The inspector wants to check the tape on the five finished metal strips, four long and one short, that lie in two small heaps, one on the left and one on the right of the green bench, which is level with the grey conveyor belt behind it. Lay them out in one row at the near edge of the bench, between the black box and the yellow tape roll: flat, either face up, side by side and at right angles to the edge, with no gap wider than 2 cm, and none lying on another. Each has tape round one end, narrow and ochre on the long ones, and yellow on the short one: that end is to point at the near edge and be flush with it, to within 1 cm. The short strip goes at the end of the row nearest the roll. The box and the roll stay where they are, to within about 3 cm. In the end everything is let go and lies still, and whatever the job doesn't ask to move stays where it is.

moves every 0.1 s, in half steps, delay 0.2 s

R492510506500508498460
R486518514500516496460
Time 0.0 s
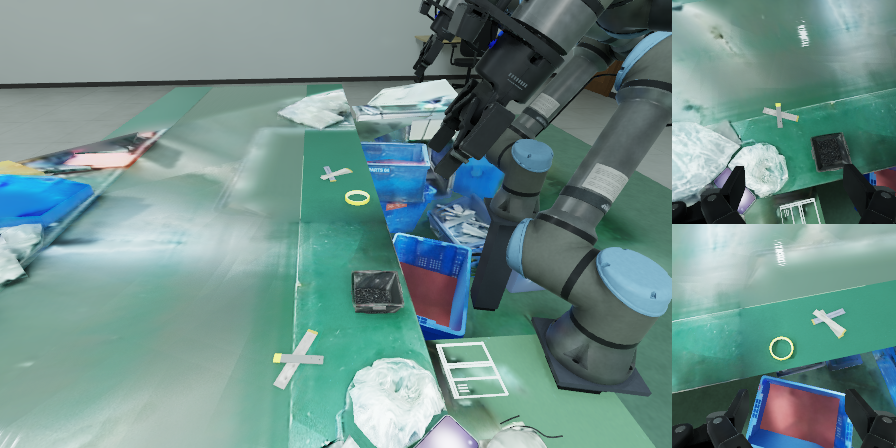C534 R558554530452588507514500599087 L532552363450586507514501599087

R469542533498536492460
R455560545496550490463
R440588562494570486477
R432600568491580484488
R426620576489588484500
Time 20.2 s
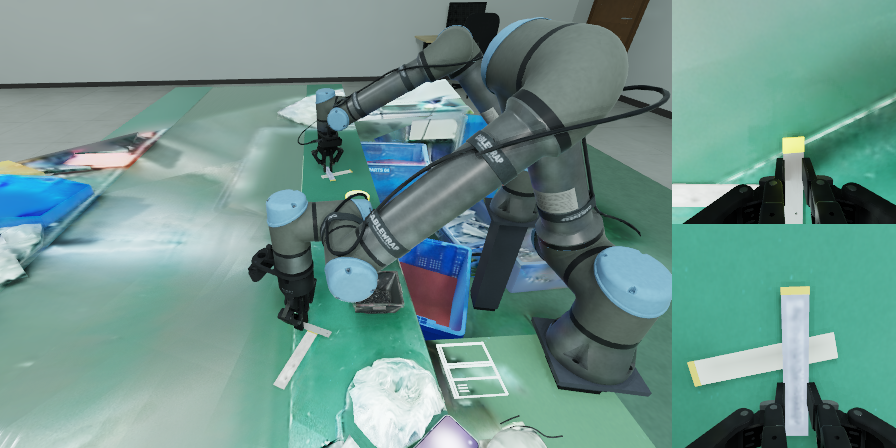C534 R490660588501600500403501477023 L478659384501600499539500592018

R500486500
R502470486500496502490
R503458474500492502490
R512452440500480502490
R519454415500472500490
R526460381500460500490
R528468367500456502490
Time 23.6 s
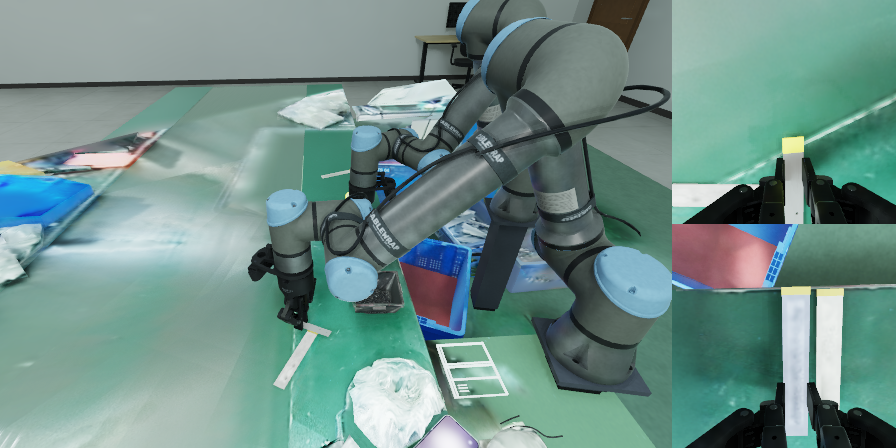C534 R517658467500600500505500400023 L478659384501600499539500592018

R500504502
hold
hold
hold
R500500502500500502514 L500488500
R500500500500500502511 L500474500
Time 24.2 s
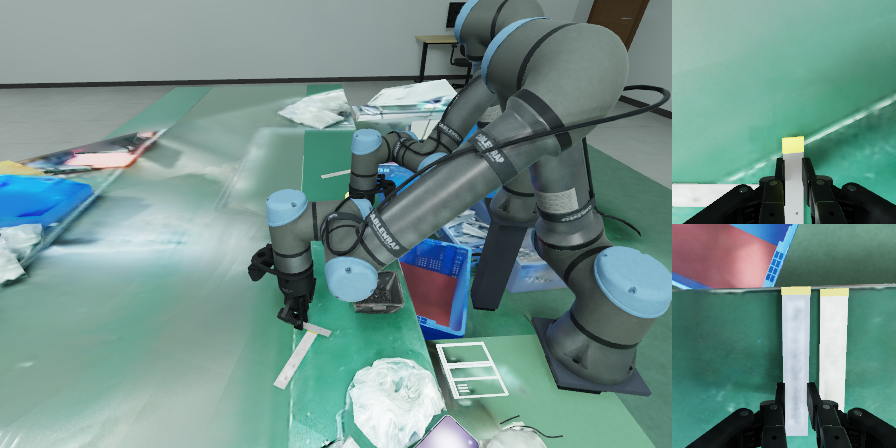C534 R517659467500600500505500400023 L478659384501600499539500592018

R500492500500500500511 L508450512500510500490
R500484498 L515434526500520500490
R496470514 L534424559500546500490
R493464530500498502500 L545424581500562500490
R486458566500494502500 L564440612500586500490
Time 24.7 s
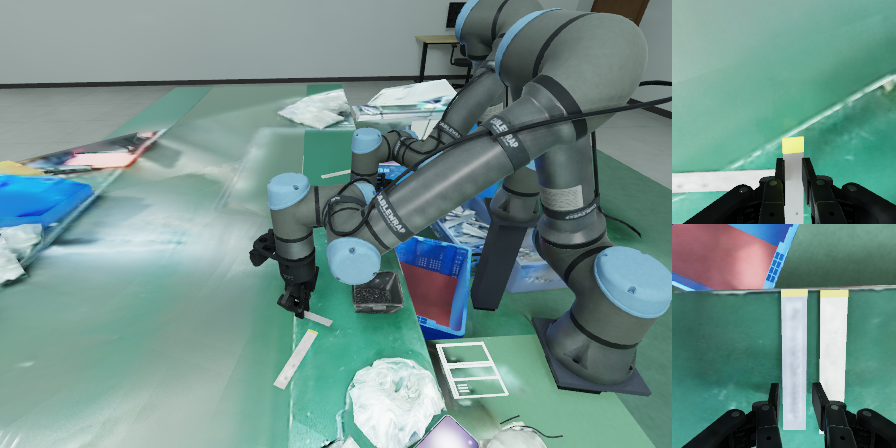C534 R518658468501600500505500400033 L480648389500600499550500587018

R483458593500490502500 L570454624500596500490
R476466629500488500500 L578480638500606500490
R473472643500486500500 L578492638500606500490
R471486657500484500500 L579502642500608498490
R471492659500484500500 L579500642500608498490
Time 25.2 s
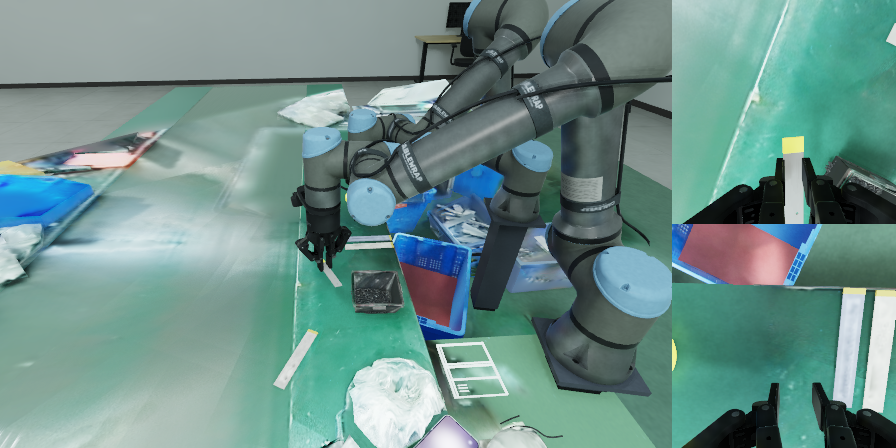C534 R514650490500600500512500401033 L495639416500600500595501530018

R471500661500484500500 L579502642500608498490
R471500661500486500500 L579502640502608500490
R471502663500484500500 L579512640500608500490
R471500663500484500500 L579524642500608500490
R471502661500484500500 L577544640500606498490
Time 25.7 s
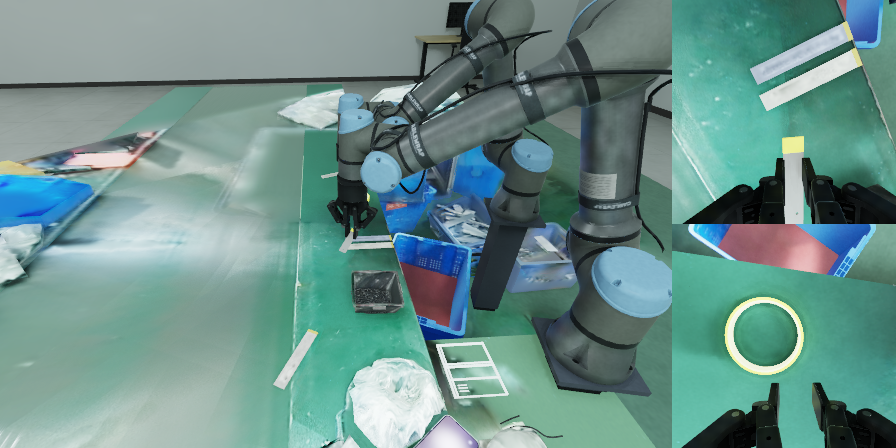C534 R507649526500600500524500403033 L512639448500600500585500448018

R473500661500486500500 L574556636500604498490
R473506659500486500500 L566564620500592498490
R473510657500486500500 L562564608500582500490
R474520639500486500500 L542552575500558500490
R478522625500488500500 L532542553500542500490
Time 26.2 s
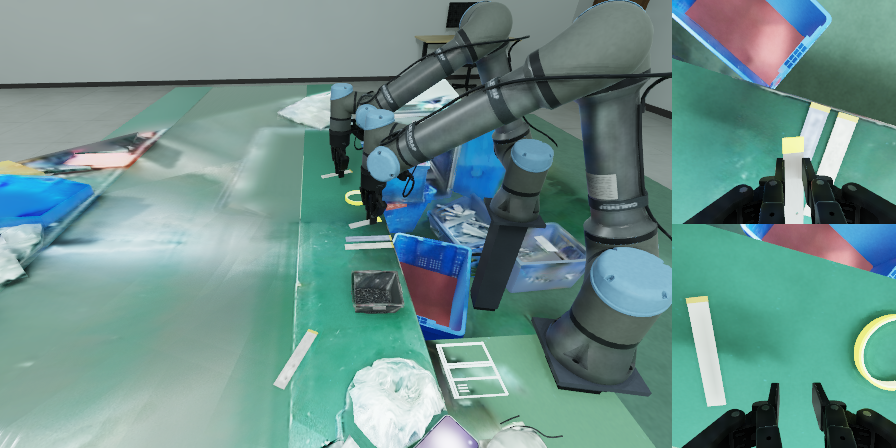C534 R501650562500600500535500406033 L528650477501600500525500403018

R485522587500492500500 L513522524500518500490
R490518562500494500500 L506512510500508500490
R497510526
R498504512
hold
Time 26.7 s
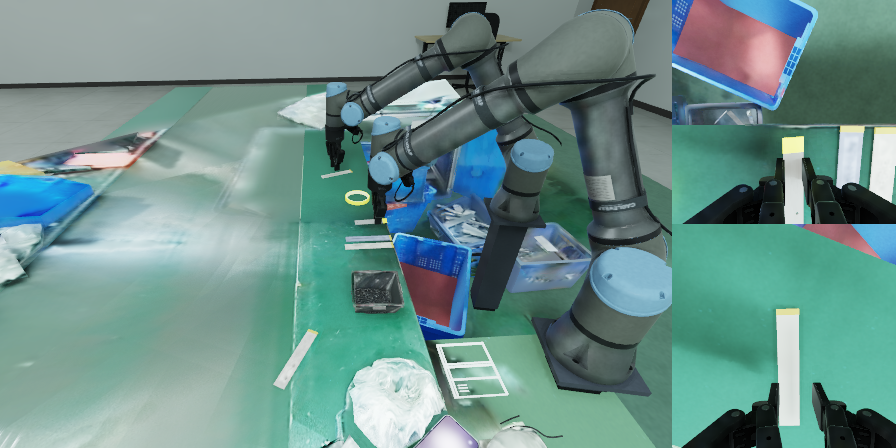C534 R498654582500600500541500409033 L532655484500600500507500400018

hold
R500512500 L502510502
R502524500 L502518506498502498490
R504534500 L502524506
R504536498 L502524506
R502528500 L502518504
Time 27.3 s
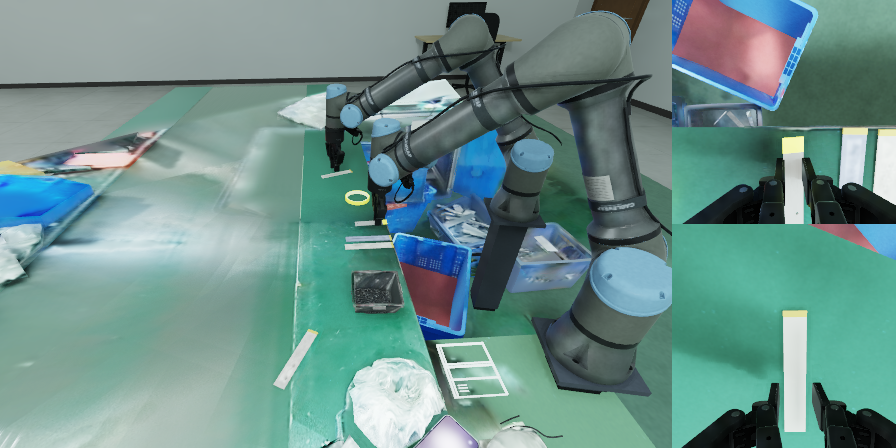C534 R498657582500600500541500409033 L532657485501600499506499400018

R502520500 L502514502
R502510500 L502506500
R502506500
hold
hold
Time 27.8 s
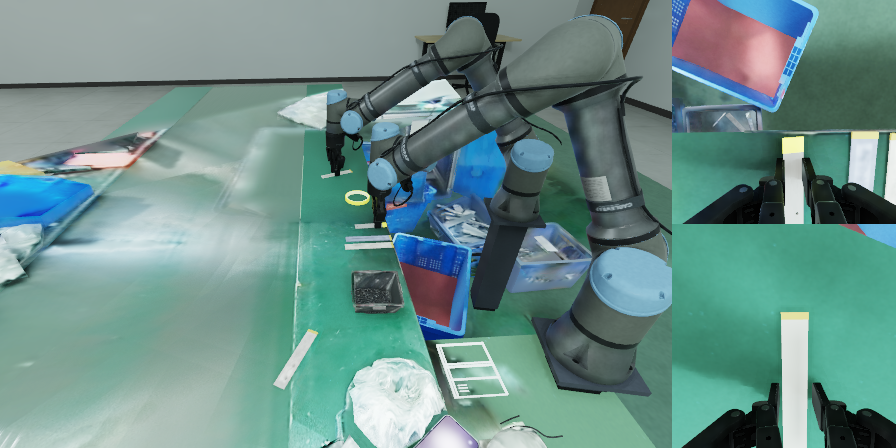C534 R498660582500600500541500409034 L532660485501600500506500400018

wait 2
R500500500498500500480 L502500500500500500515
R500500500498500500480 L500498500500500500515
R500500500500500500481 L500498500500500500515
R500500500500500500491 L498496502500500500506
R500500500500500500491 L498496502
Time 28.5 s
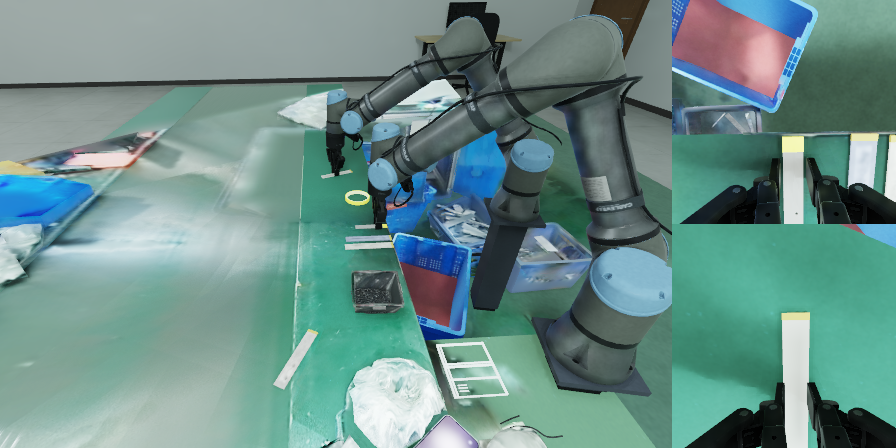C534 R498660582500600499541499409023 L533660485501600499506499400033

R500500498500500500491 L498496502
hold
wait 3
R500492500 L498486500
R500486500 L498472500
R504470486 L494446488500496500500
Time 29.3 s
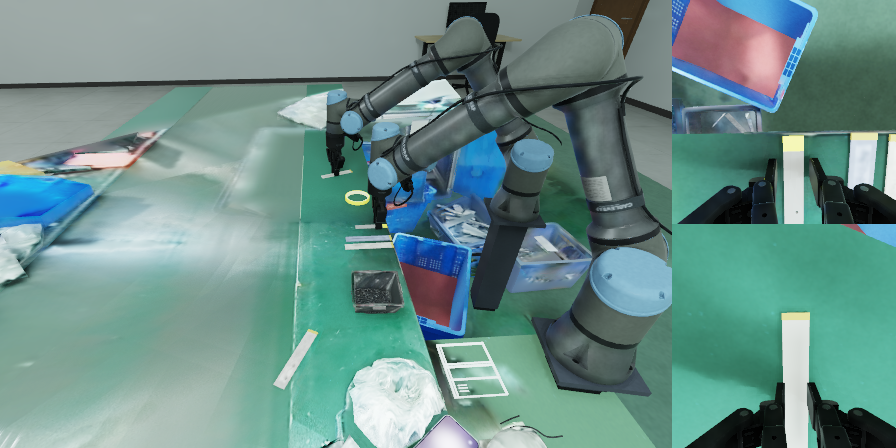C534 R498660582500600500542500409023 L533659485501600499506499400033

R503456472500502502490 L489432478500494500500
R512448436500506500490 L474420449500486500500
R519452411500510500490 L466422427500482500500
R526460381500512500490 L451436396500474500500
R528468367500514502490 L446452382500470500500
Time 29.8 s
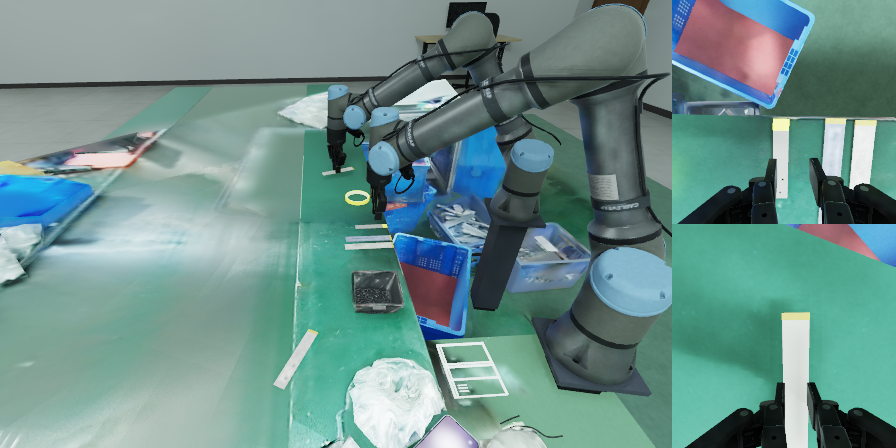C534 R500653572501600500539499408023 L529644478501600499513499401033

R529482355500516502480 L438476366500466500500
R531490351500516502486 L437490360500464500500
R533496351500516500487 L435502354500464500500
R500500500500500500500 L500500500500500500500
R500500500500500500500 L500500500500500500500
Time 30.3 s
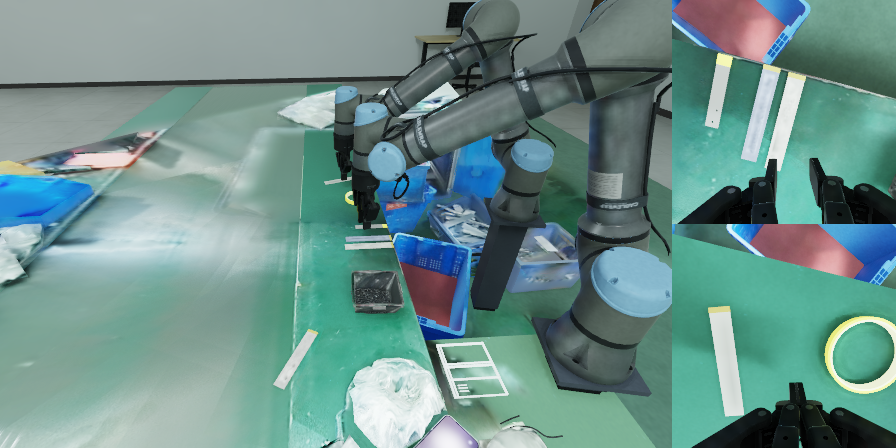C534 R508650541501600500528500404000 L516638449501600500538499407033

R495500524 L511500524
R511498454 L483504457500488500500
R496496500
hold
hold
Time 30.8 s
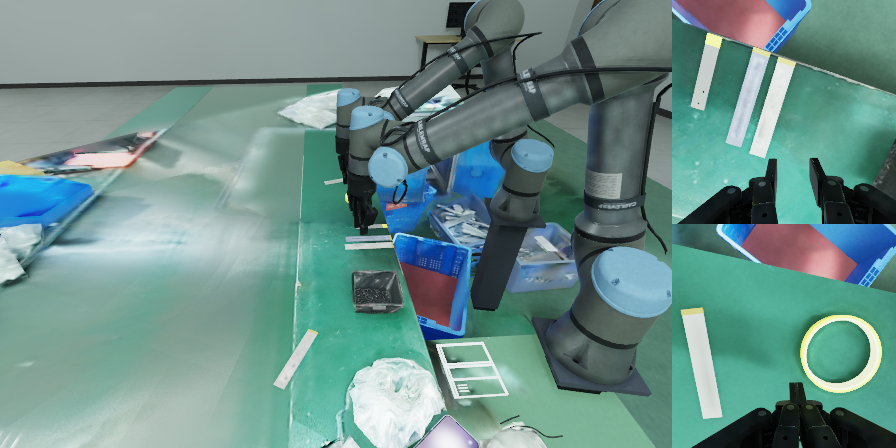C534 R508650540501600500528500404000 L516639449500600500538500408033

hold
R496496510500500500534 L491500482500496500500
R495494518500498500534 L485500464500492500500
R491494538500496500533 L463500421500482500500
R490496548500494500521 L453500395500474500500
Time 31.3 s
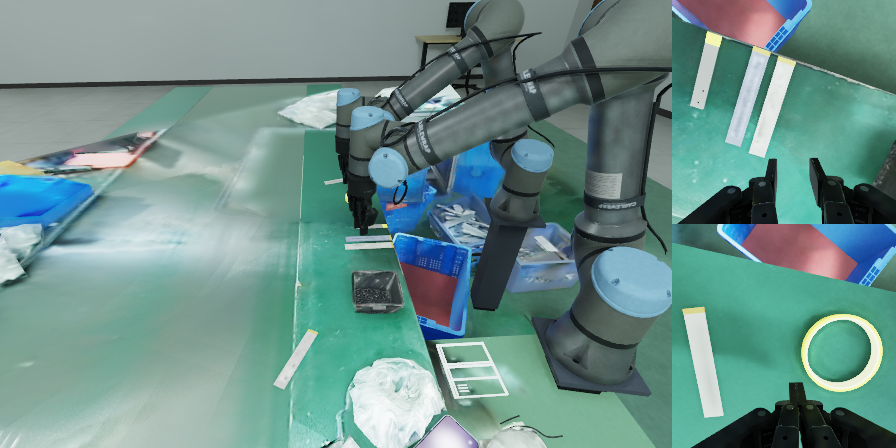C534 R507649542501600500528500404012 L515639446501600500540500408033

R488496560500494502509 L436500364500466500500
R486496560 L433500354500462500500
R486504560500494500500 L429500344500460500500
R484510561500494500500 L431500346500460500500
R488520558500492500500 L431508346500462500500
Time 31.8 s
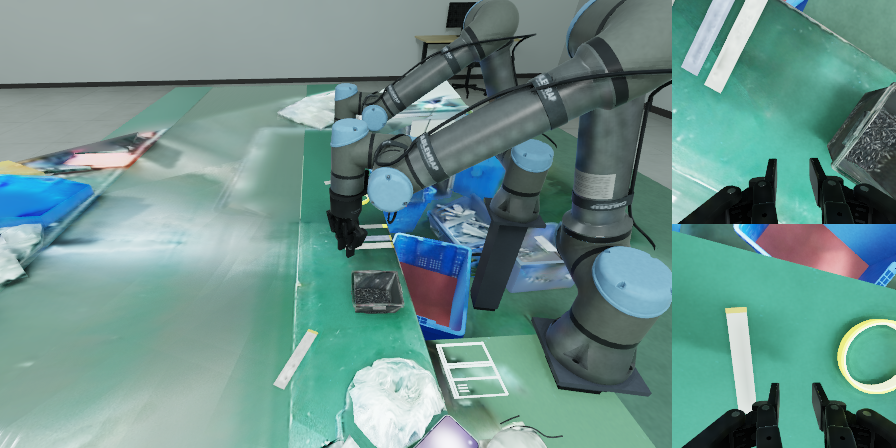C534 R505648554500600500532500405033 L502639418501600500561500421033

R488522558 L429520346500462500500
R489522546500496500500 L429538344500462500500
R491518534 L429550346500460500500
R497510516 L433558356500464500500
R498504506 L438558366500466500500
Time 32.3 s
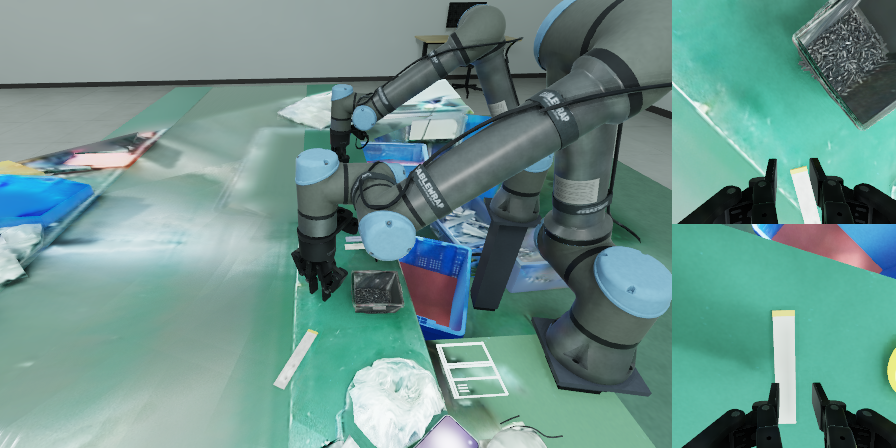C534 R502653566500600500536500407033 L486644383500600500582500443033

L455546401500476500500
L468536429500482500500
L485518468500492500500
L491510484
hold
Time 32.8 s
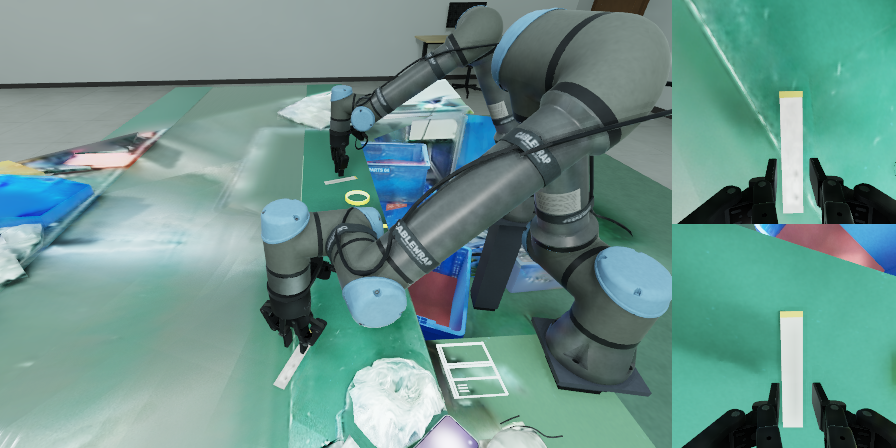C534 R502653566500600500536500407033 L476653363500600500591500459033

hold
R500512502 L500512498
R502524502500498498500 L502524500
R502536504 L504534500
R504538502 L504536500
R504530502 L502528500
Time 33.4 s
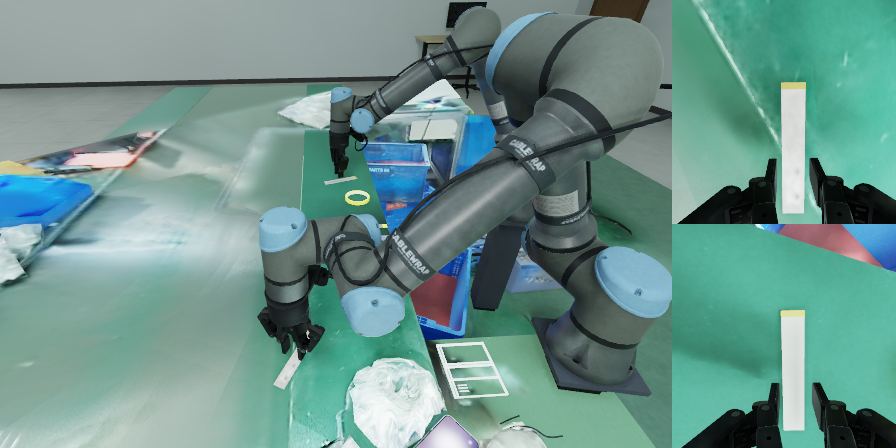C534 R502656567500600500537500407033 L476656362500600500591500459033

R504520502 L502520500
R502510502 L502510500
R502504502 L502506500
hold
hold
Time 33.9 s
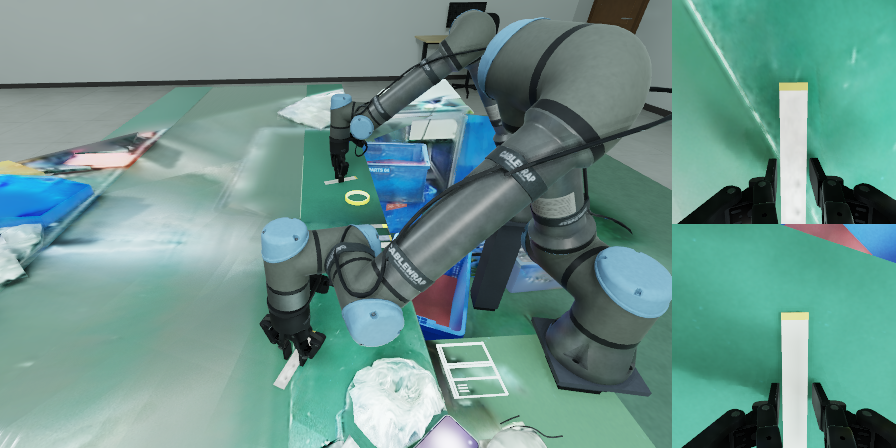C534 R502660567500600500537500407033 L477660362500600500591500459033

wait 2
R502502500 L502498500500500500481
L502498500500500500481
L502498500500500500482
L500498500500500500491
L500498500500500500491
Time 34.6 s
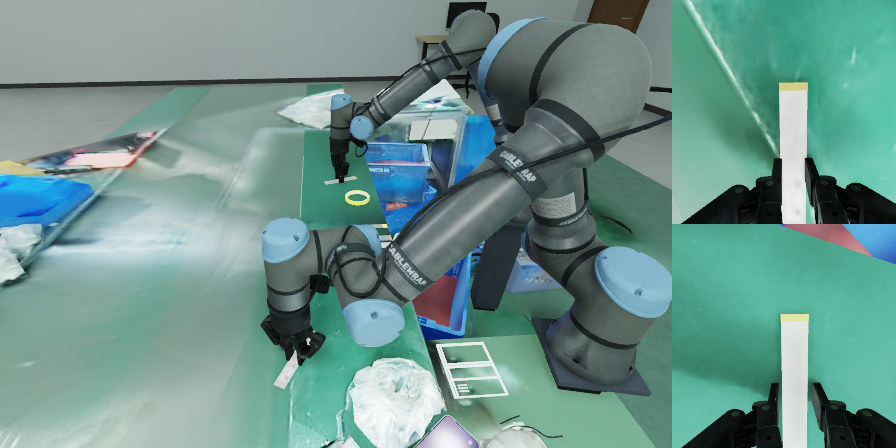C534 R502660567501600500537500407033 L477660363500600500591500459023

L500498500500500500491
R500500500500498500480
R500498500500498500480
R500498500500498500481
R500498500500500500491
R500498500500500500491
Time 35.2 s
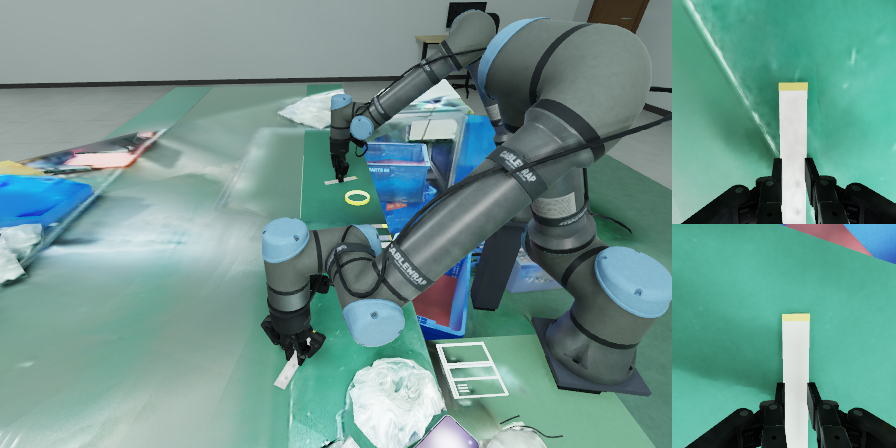C534 R502660567500600500537500407023 L477660363500600500591500459023

R500500500500500500491
R498492500
R498486500
R500470492
R503462484500502500490
R507454460500504500490
R512458444500506500490
R515466421500508500490
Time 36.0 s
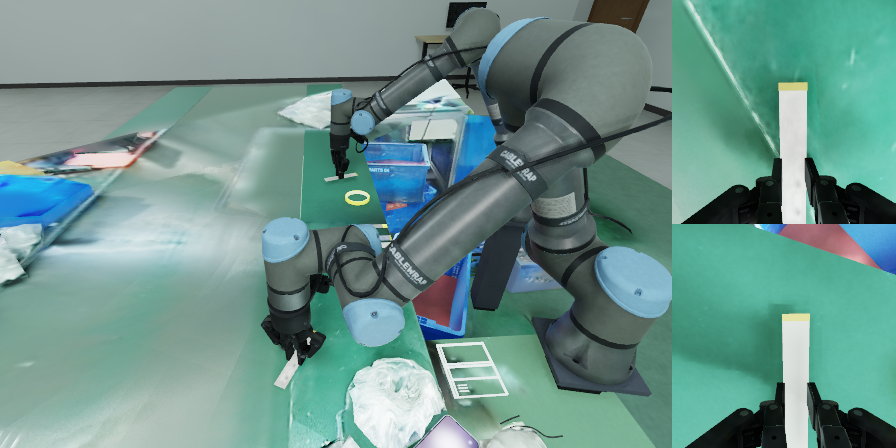C534 R503654565501600500536500407023 L477660363500600500591500459023

R519474413500510500490
R523486399500510500490
R523494395500510500490
R522500391500510502490
R522500391500512502490
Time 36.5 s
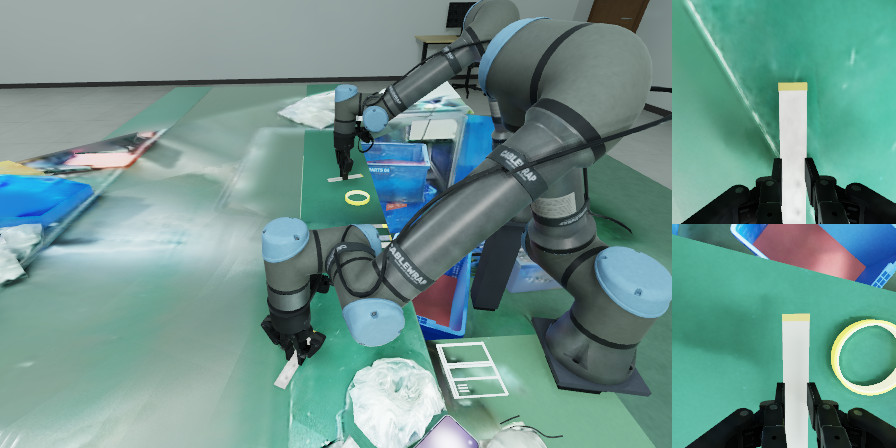C534 R507649545501600500529500404023 L477660363500600500591500459023

R522500391500512500490
R522500391500512500490
R522500391500510500490
R524500389500510500490
R522500389500510500490
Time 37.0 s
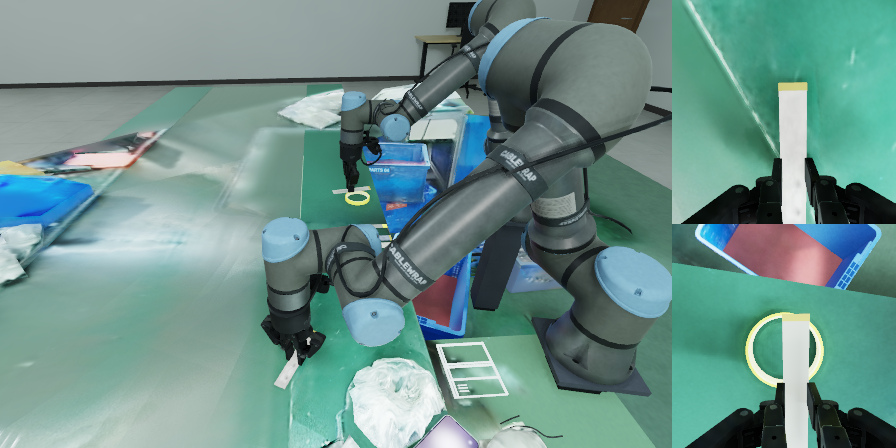C534 R513649520500600500520500402023 L477660363500600500591500459023

R524500391500512500490
R524500391500512502490
R522500391500512500490
R521506395500510500490
R521512401500510500490
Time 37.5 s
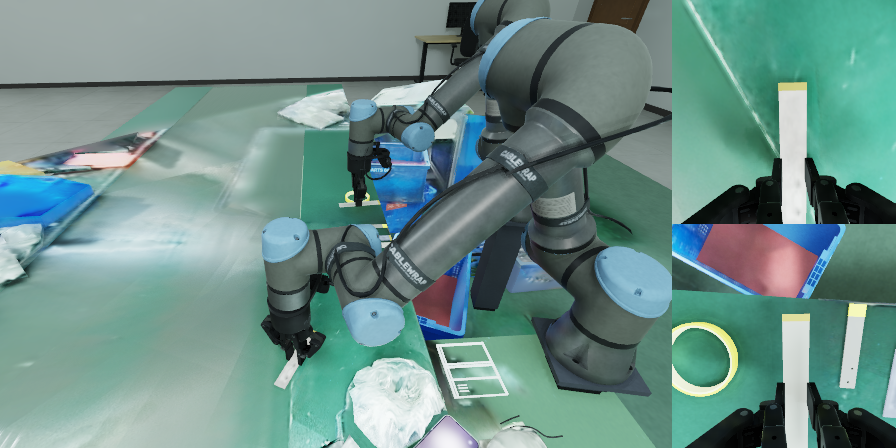C534 R518649496500600500512500401023 L477660363500600500591500459023

R521524415500508500490
R518530425500508500490
R510530450
R509526464
R504514486
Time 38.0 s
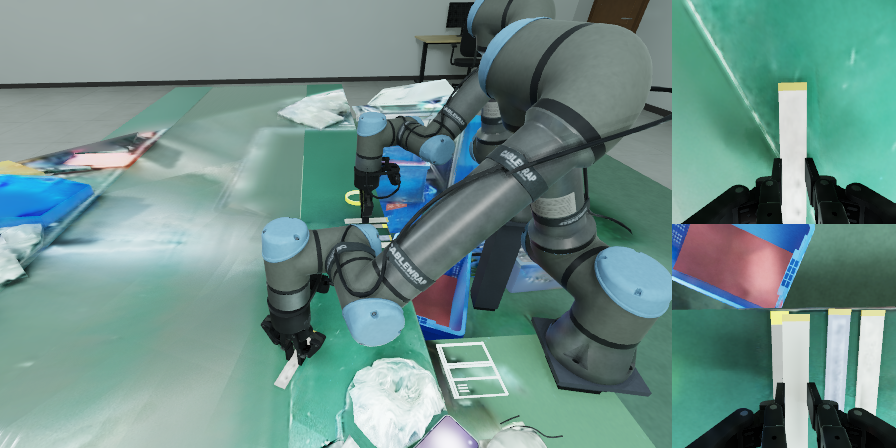C534 R522653477500600500505500400023 L477660363500600500591500459023

R504508492
hold
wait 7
R500508502
R500516504
R500522506
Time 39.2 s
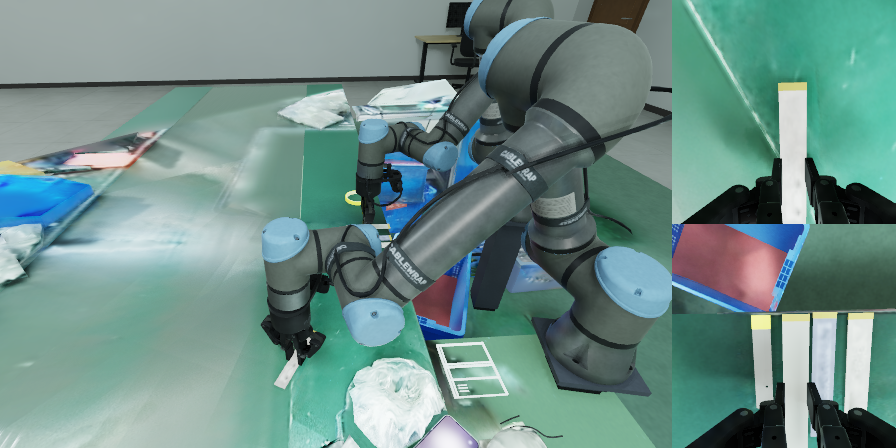C534 R522655475500600500505500400023 L477660363500600500591500459023

R500520506500502500490
R500516504
R500510502
R500504502
hold
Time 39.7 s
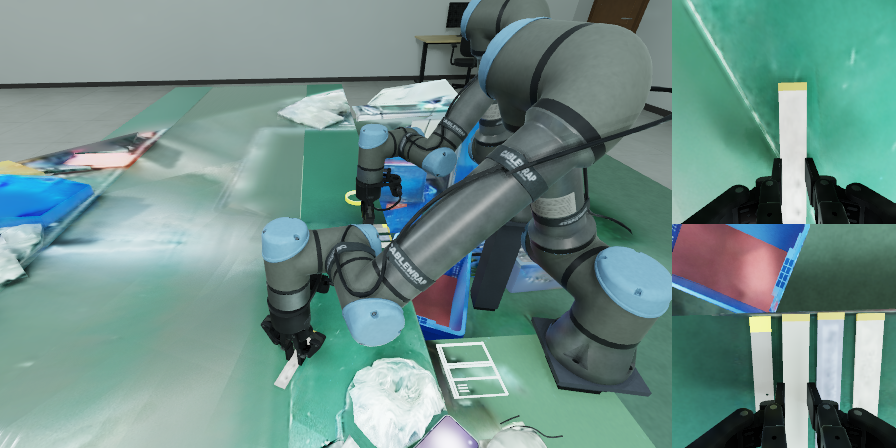C534 R523659476500600500504500400023 L477660363500600500591500459023

hold
hold
R500500500500500500540 L500486500
R500500500500500500540 L500472500
R500496500500500500540 L504446508500502500490
R500494500500500500540 L509432516500506500490
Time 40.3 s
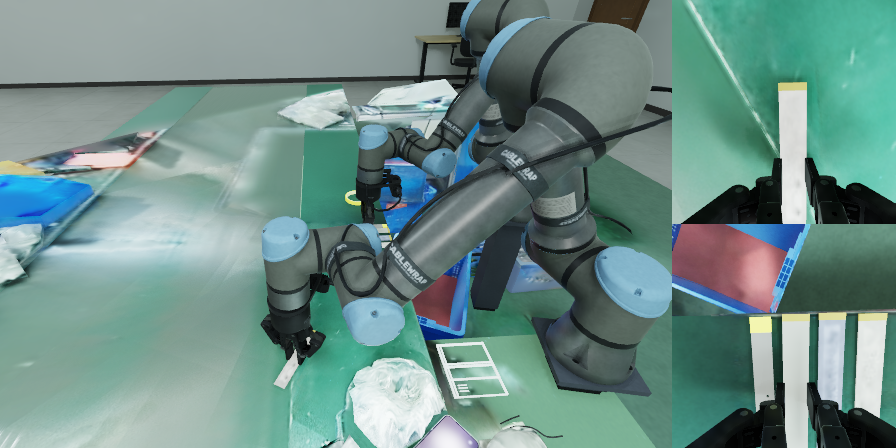C534 R523659476500600500504500400033 L477658362500600500591500459023

R498486510500500500540 L519420537500514500490
R497478518498500500530 L528420553500520500490
R493466544498500500519 L540436575500526500490
R494462560498500500507 L547454585500530500490
R493456586 L553480596500534498490
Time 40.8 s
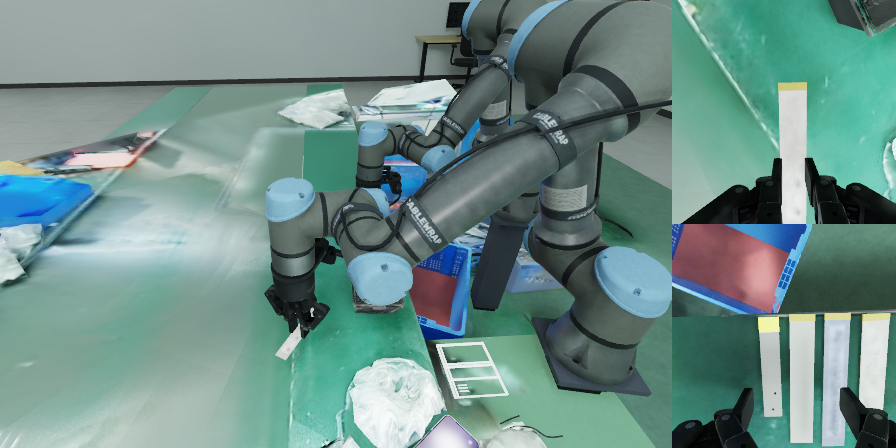C534 R523657480501600500504500400086 L481641371500600500586500450023

R491454596 L553492600500536498490
R489448608 L557502604500536498490
R490446612 L557502604500536500490
R490446614 L557500604500536500490
R490446614 L555500604500536500490
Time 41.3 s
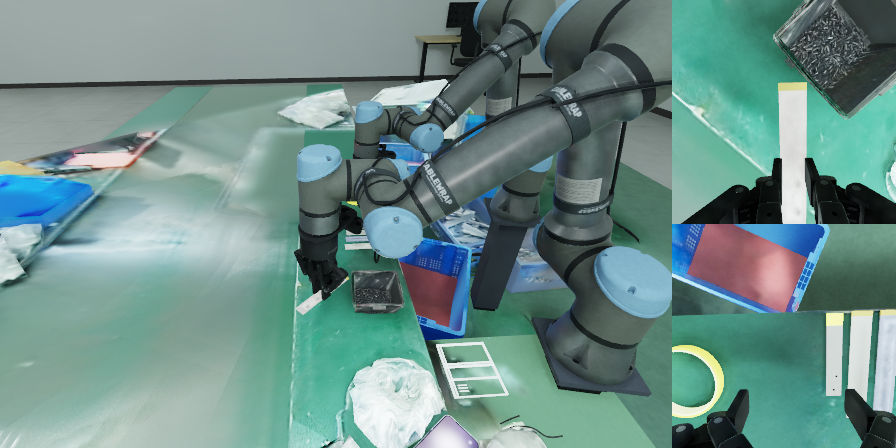C534 R521647502501600499504499400087 L493639393500600500570500428023

R490446614 L555500604500536500490
R490444616 L557502604500536500490
R490446616 L557502604500538500490
R490446614 L557502604500538500490
R492448614 L555512602500538500490
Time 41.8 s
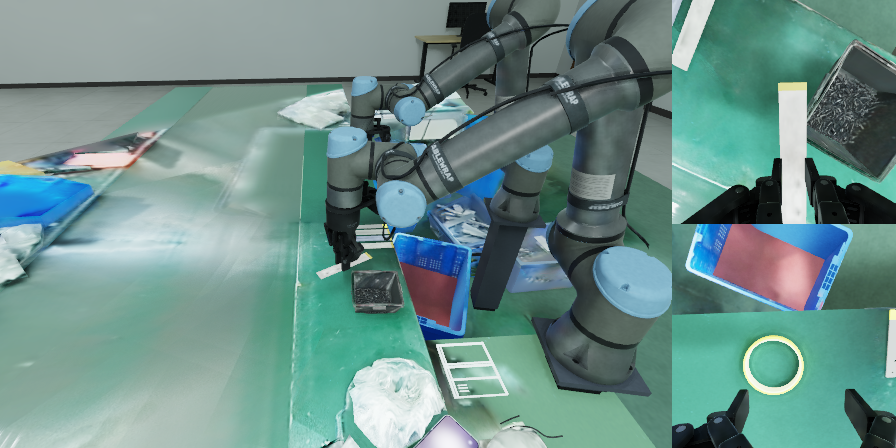C534 R519635528501600499504499400087 L505638416500600500547500412023

R492450614 L557522602500536500490
R492456612 L555544598500534498490
R489460608 L553558594500534498490
R491468596 L545566581500530498490
R493472584 L540566571500526500490
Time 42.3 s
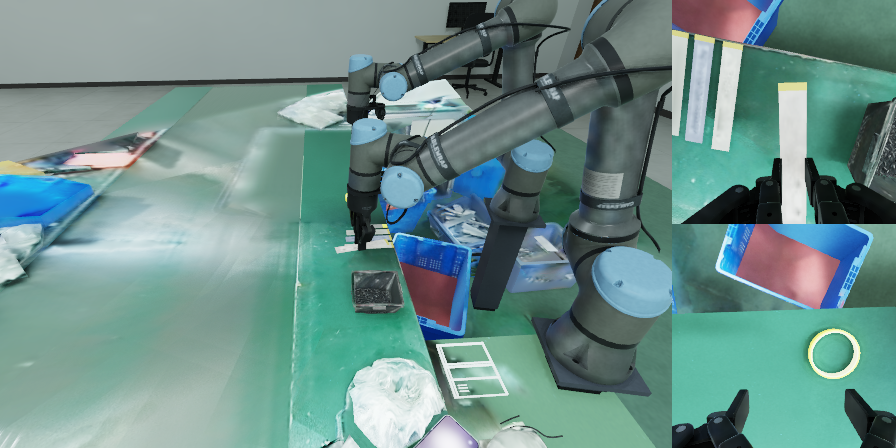C534 R517624554500600499504499400087 L517644438500600500521500402023

R496482558 L530554547500516500490
R497486540 L523542533500512500490
R499496516 L510522514
R498496506 L506512508
L502504500
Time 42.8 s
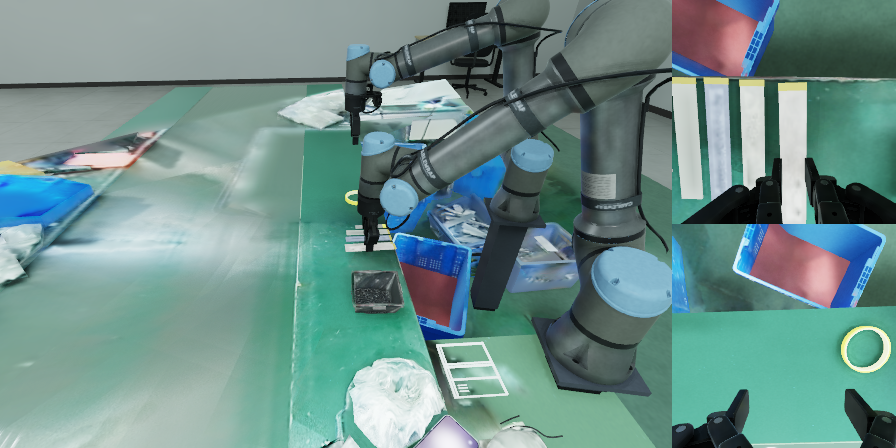C534 R516620567500600499504499400087 L522654449499600500507500400023

L502502500
L502504500
L502502500
hold
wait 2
L502508504
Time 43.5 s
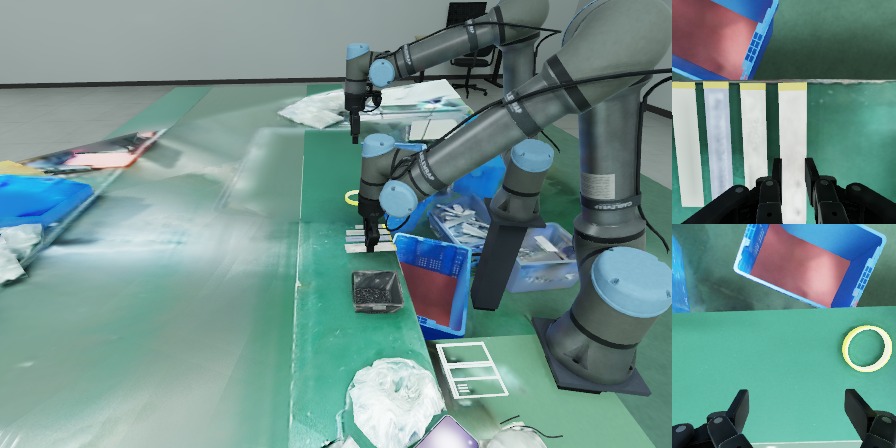C534 R516620566500600499504499400087 L523655449500600500507500400023

L500514506498502498490
L500522508
L498522506
L500518504
L500512500
L500506500
hold
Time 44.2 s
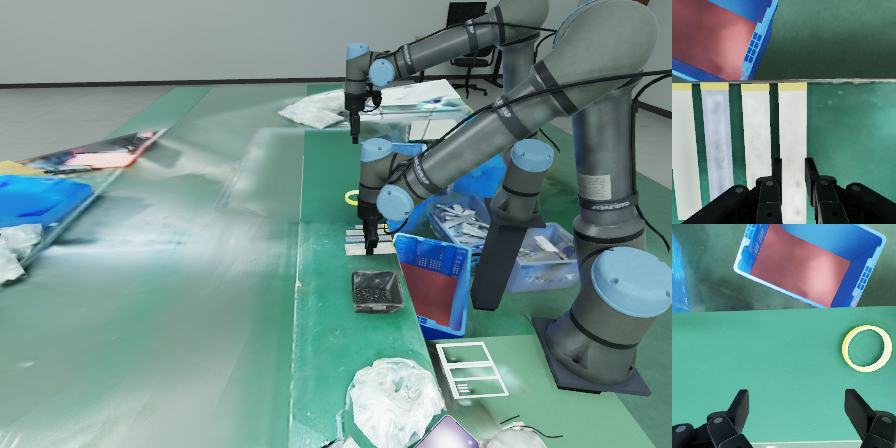C534 R516620566500600499504499400087 L523659450500600499506499400023

hold
hold
hold
L500500500500500500540
L500500500500500500540
L500478500500500500540
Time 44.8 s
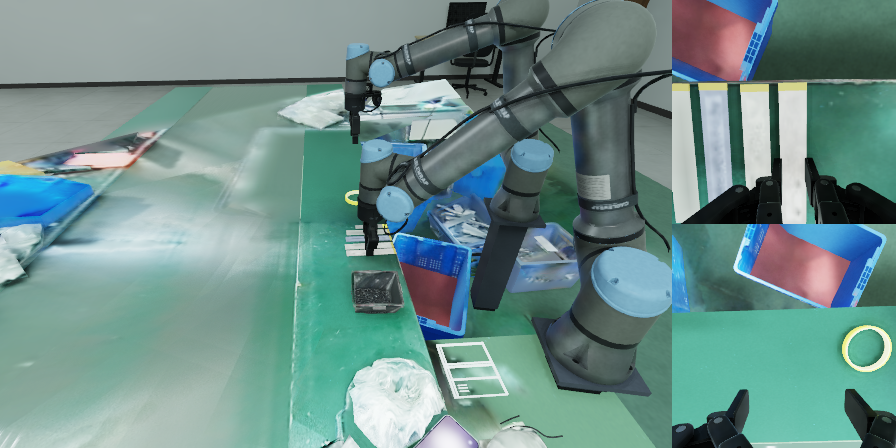C534 R516620566500600499504499400087 L523659450500600499506499400023

L500456500500500500540
L500412500500500500540
L500386500500500500529
L502366500502500500517
L502368500
